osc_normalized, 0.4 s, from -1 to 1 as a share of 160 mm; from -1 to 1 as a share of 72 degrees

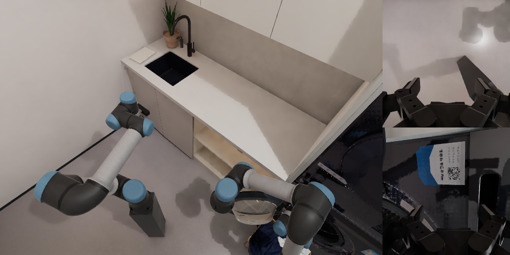R 10 -769 708, 62 -73 -29, 19 -22 96, 85. L 326 255 1067, -2 2 -100, -66 -75 0, 85. Camera -414 -53 2114, 59 -1 -81, -1 -100 0

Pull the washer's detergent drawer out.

[-0.089, 0.095, 0.000, -0.001, -0.001, -0.035, -1.00, 0.000, 0.000, 0.000, 0.000, 0.000, 0.000, -1.00]
